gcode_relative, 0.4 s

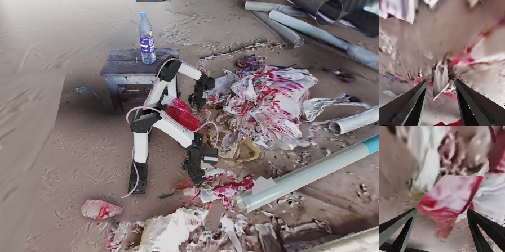R 263 -203 36, -4 0 -100, 41 -91 -2, 89. L 311 368 22, -13 3 -99, 71 -69 -11, 49. Camera 214 -970 1075, 3 74 -67, 100 -5 -1

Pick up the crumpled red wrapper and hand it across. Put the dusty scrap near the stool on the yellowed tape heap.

T1 G91 G1 X0.0 Y-0.6 Z-7.2 A0.0 B-0.1 C0.5 S85.5
T2 G91 G1 X-0.6 Y0.0 Z-0.2 A0.0 B0.0 C0.0 S44.3
